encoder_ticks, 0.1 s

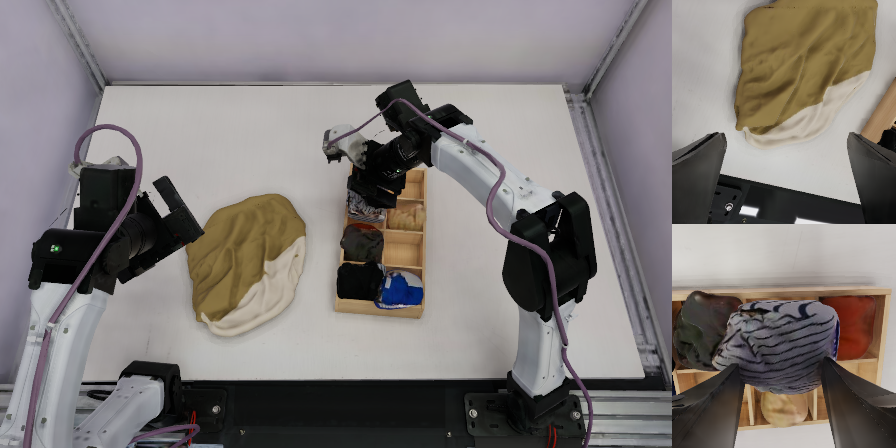R joints 29 112 99 -52 -25 -51, 369 -43 130, 12 54 -83, 99 -10 8, 51. L joints -5 52 64 -63 -5 -37, 214 278 220, 64 3 -77, 43 -84 32, 86. Camera -171 13 947, 50 1 -87, 2 -100 0
2384,3325,3171,1453,1769,1469,51,1991,2636,2773,1331,1995,1631,86

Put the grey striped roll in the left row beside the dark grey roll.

2387,3356,3172,1458,1773,1471,10,1991,2636,2773,1331,1995,1631,87
